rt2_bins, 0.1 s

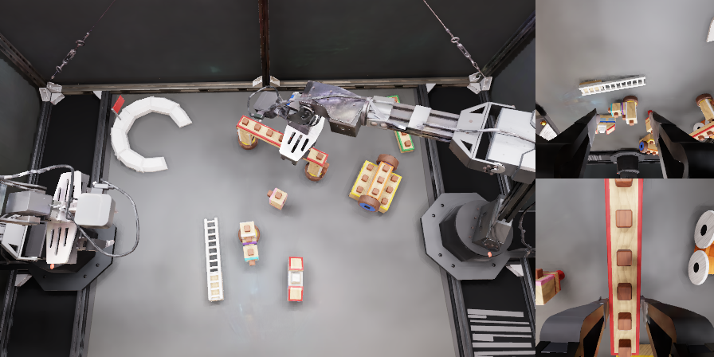R 193 -79 112, 3 8 -100, 87 -49 -1, 31. L -1 290 233, 0 -41 -91, 100 -3 1, 51. Camera -146 0 925, 31 0 -95, -3 -100 -1

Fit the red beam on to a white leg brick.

0 128 128 128 128 128 128 255 128 128 128 128 128 128 20
